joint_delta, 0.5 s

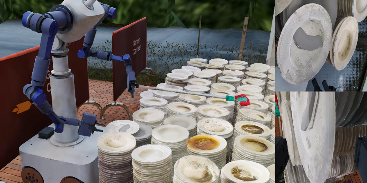R joints -59 80 25 -48 43 -48 59, 161 -67 491, 76 54 -34, -28 -20 -94, 40. L joints 63 96 -88 -102 -46 61 -14, 272 238 647, 40 -70 -59, 29 -51 81, 64. Camera 995 -1688 1411, -32 88 -34, 94 34 0

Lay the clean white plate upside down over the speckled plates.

R519519502524494507510501 L500500500500500500500499
